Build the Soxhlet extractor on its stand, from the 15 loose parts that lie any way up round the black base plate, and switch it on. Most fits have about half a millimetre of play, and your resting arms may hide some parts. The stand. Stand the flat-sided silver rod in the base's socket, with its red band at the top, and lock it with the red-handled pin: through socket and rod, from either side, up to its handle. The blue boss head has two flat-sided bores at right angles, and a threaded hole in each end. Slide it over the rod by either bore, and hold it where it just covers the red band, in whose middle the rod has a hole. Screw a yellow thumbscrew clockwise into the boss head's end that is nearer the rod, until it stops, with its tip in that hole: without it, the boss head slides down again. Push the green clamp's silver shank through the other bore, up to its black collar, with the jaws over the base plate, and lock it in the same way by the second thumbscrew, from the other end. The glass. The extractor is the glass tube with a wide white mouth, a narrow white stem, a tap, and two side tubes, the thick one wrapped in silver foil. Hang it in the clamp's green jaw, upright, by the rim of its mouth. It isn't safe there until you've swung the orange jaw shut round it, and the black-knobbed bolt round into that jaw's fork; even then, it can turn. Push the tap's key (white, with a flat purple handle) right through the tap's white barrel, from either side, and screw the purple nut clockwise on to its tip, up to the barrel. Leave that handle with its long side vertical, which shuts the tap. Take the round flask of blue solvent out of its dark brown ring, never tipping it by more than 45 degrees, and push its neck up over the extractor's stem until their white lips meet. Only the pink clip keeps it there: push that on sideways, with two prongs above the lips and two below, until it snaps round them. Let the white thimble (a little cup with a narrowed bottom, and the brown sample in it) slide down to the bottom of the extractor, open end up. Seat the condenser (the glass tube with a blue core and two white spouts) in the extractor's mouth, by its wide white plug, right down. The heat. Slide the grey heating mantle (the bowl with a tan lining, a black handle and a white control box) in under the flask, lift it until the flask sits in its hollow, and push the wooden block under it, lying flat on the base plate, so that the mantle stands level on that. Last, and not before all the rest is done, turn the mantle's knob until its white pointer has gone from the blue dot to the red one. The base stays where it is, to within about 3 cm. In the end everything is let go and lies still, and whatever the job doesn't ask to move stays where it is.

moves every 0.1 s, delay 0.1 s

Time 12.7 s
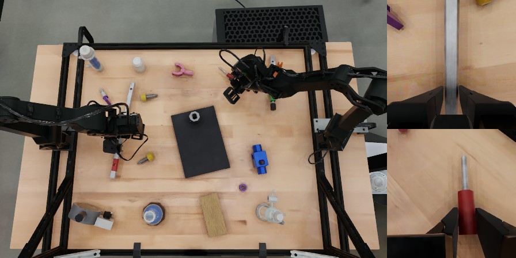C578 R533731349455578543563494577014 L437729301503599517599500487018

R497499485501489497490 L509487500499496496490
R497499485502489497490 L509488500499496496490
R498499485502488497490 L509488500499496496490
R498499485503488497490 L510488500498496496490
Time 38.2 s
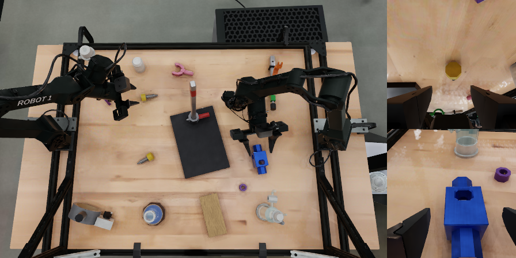C578 R554725278514550414401499484066 L448725329562577513478501597049

L499504502500499500500
L499502501
hold
hold
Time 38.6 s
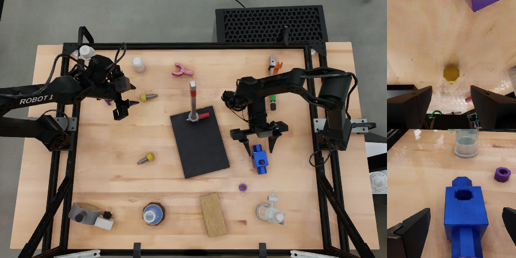C578 R554725278514550414401499484066 L447726329562577514477501597049

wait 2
R500504497 L502503501
R501506494 L504507501
R501507493 L505509501
R501507493 L504508501
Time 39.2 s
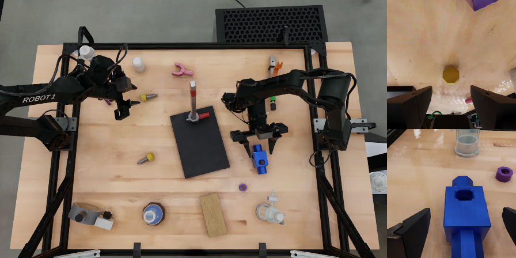C578 R555727276514550414401499484066 L449728330562577514477501597049

R501505495 L503506500
R501504496 L502506500
R501504496 L502506500
R500505495 L503505501
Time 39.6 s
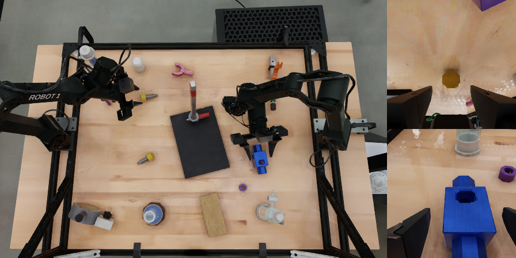C578 R555729275514550414401499484066 L450731330562577514477501597049

R500504496 L502505501
R501503496 L502505501
R501504496 L503504501
R501504496 L502505500
